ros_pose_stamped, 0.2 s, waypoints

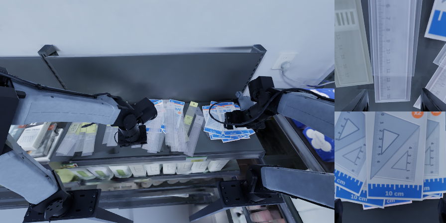R 237 -329 82, 32 0 -95, -1 -100 0, 94. L 208 97 28, 17 1 -98, 10 -100 0, 53. Camera -89 -1 573, 64 -6 -77, -6 -100 3
right_pose: {position: {x: 0.2372, y: -0.3288, z: 0.0822}, orientation: {x: 0.987, y: -0.003, z: 0.161, w: 0.001}}
right_gripper: {position: 0.0942}
left_pose: {position: {x: 0.2077, y: 0.0966, z: 0.0279}, orientation: {x: -0.995, y: -0.049, z: -0.088, w: 0.002}}
left_gripper: {position: 0.0533}

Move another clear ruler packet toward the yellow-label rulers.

right_pose: {position: {x: 0.2372, y: -0.3289, z: 0.0821}, orientation: {x: 0.987, y: -0.003, z: 0.161, w: 0.001}}
right_gripper: {position: 0.0944}
left_pose: {position: {x: 0.2023, y: 0.1001, z: 0.0276}, orientation: {x: -0.996, y: -0.046, z: -0.078, w: 0.009}}
left_gripper: {position: 0.0538}
